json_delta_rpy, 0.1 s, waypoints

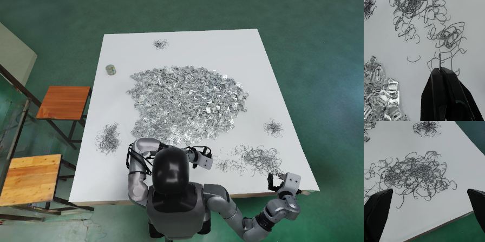R 81 -442 167, 78 -25 -58, -34 -94 -4, 82. L 200 -163 79, 10 -76 -64, -79 33 -51, 1. Camera -121 -19 1038, 49 -1 -87, -2 -100 0

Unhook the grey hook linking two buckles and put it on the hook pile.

{"right": {"position": {"x": 0.0, "y": -0.1, "z": 0.4}, "rotation": {"roll": -0.1, "pitch": -0.2, "yaw": 0.4}}, "left": {"position": {"x": -18.8, "y": -126.5, "z": -20.9}, "rotation": {"roll": -0.4, "pitch": -2.1, "yaw": -8.7}, "grip": 0.00}}
